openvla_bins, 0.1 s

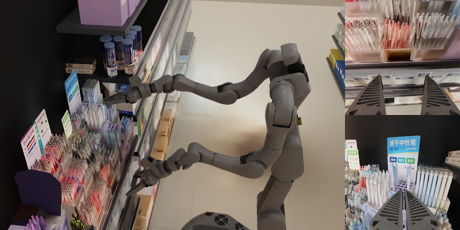R -348 -71 2002, -96 28 -4, -21 -58 79, 5. L -204 351 1897, -75 46 48, 19 -55 81, 119. Base. Camera 1385, 0 -83 -56

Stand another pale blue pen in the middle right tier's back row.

128 131 131 128 128 128 0 128 128 128 128 128 128 252 128 128 128
